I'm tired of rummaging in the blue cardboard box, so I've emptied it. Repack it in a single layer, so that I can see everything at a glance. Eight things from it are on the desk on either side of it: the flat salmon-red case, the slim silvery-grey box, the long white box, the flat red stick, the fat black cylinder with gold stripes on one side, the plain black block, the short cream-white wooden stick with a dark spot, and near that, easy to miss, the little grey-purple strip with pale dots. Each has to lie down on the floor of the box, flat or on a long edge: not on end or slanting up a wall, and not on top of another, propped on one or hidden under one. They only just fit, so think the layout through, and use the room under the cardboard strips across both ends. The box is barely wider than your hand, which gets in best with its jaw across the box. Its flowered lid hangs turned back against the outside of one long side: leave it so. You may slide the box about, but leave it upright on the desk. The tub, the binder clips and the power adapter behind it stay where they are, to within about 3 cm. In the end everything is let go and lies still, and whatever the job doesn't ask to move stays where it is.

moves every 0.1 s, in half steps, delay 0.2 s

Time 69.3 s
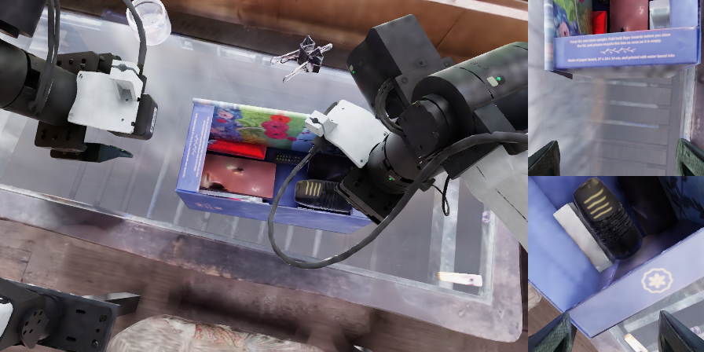C574 R548620276503600499576498566061 L461614299547588509486517402071

R611522429502564504508
R605544434502564504512
R598558441504562504508
R591570447506560503512
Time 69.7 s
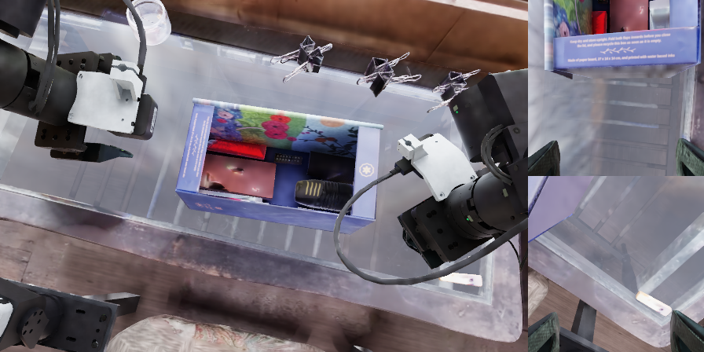C574 R566624264503600497592499540074 L461614299547588509486517402071

R587576452508558503508
R576566463510552503509
R568558474510546503505
R551540486512532501505
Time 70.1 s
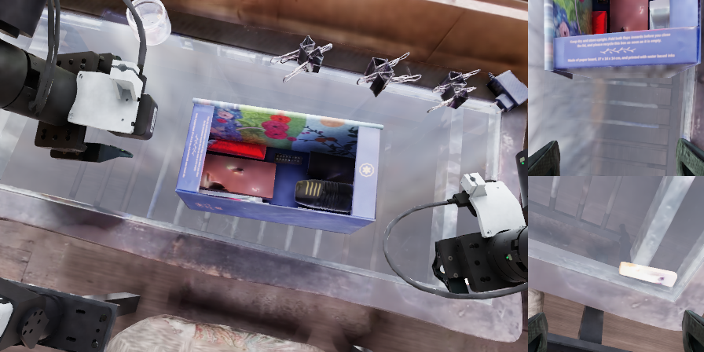C574 R582637253501600494600499508088 L461614299547588509486517402071

R537530492510524501500
R518512498510512501500
R506502501508506501500
R498496500506502501500
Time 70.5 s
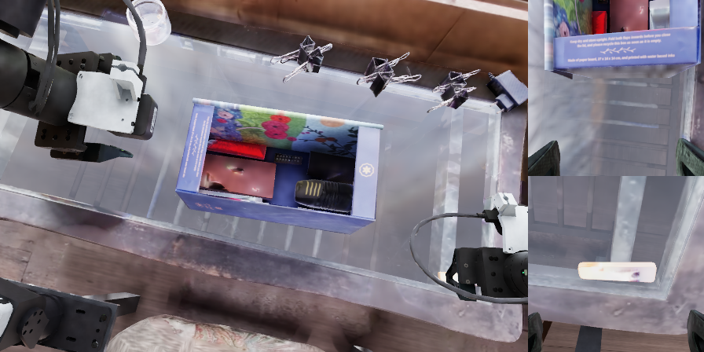C574 R589644250501600497600499492092 L461614299547588509486517402071

R496496498
R495496494
R495496494
R495496494
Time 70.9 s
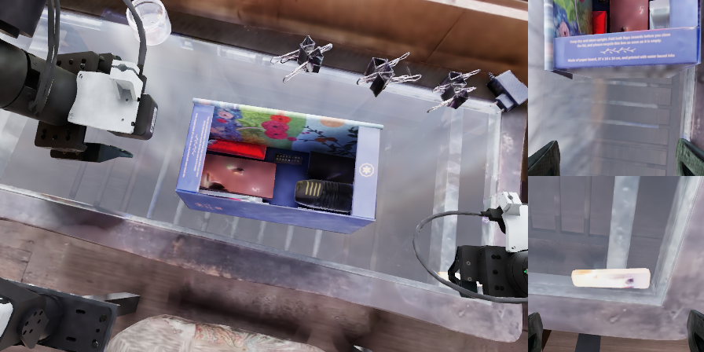C574 R589644250501600498600499491092 L461614299547588509486517402071

R497498494
R497500494
R499502494
R500500496
